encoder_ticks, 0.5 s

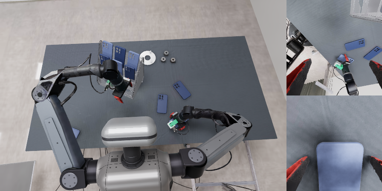R joints 7 114 -43 -25 -71 -46, 229 -282 12, -10 18 -98, 87 49 0, 98. L joints -63 161 -74 -27 81 -146, 364 31 351, -11 -18 -98, 85 -53 0, 97. Camera 79 -44 1141, 32 -2 -95, -8 -100 -1
2128,3350,1561,1759,1239,1525,98,1333,3885,1203,1741,2965,392,97

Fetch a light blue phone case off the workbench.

2128,3352,1561,1759,1240,1525,58,1333,3885,1203,1741,2965,392,98
